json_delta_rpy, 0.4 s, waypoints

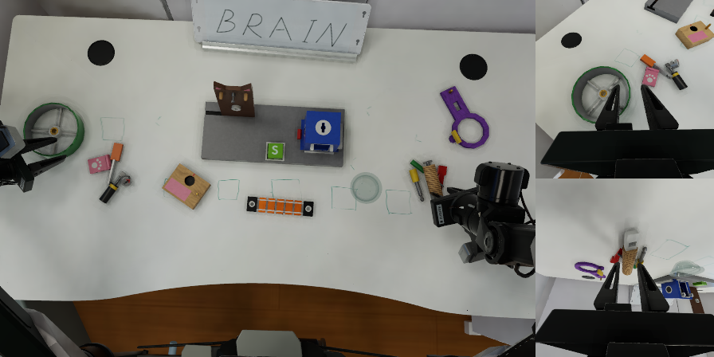R 331 -323 47, 42 12 -90, -30 95 -1, 33. L 390 436 58, 46 -68 -57, -82 -57 1, 39. Camera 195 14 951, 17 1 -99, 3 -100 0

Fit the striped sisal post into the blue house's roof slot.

{"right": {"position": {"x": 0.9, "y": 0.5, "z": -26.8}, "rotation": {"roll": -0.1, "pitch": 0.7, "yaw": 0.2}, "grip": 0.32}, "left": {"position": {"x": 0.2, "y": -0.1, "z": 0.0}, "grip": 0.39}}
